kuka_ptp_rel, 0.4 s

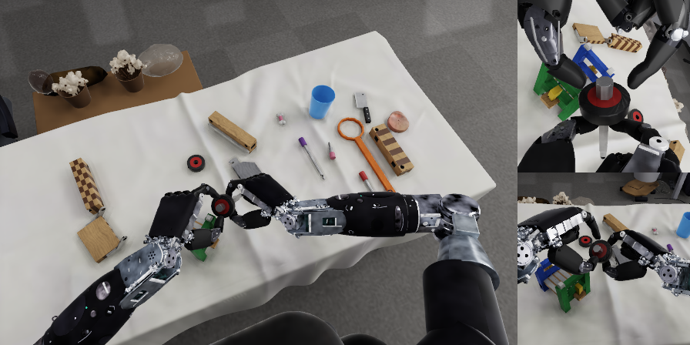R joints -52 -46 61 -107 -18 32 -27, 378 -50 128, 48 68 -56, 84 -16 52, 9, tips 27 26 141, 16 58 139, 2 26 75, -14 30 76, -32 34 79. L joints -55 35 -49 -108 -16 47 -15, 358 -27 174, 26 -71 -66, 84 -17 51, 34, tips -15 19 141, -5 77 137, 6 33 70, 22 35 69, 39 39 69. Camera 125 -7 764, 41 -18 -89, -39 -92 1

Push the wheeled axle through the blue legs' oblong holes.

R: GRIP(0.0)
L: PTP_REL {A1 0.35, A2 -0.74, A3 -0.42, A4 0.81, A5 -0.48, A6 -0.38, A7 0.59}
L: GRIP(32.6)
